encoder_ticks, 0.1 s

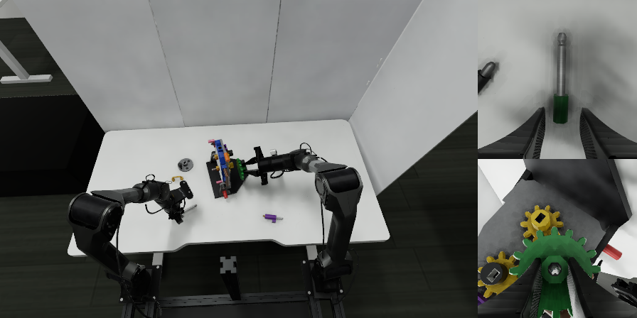R joints 13 114 -62 82 54 7, 372 -59 120, 19 85 -49, -78 -18 -60, 22. L joints -20 96 -38 -6 30 45, 238 205 26, 5 -9 -99, -86 -51 0, 31. Camera -154 -43 970, 56 1 -83, -2 -100 -2
2192,3350,1339,2982,2661,2130,22,1825,3135,1620,1976,2389,2562,31

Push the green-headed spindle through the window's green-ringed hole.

2192,3350,1339,2982,2661,2130,0,1826,3151,1635,1969,2352,2569,30
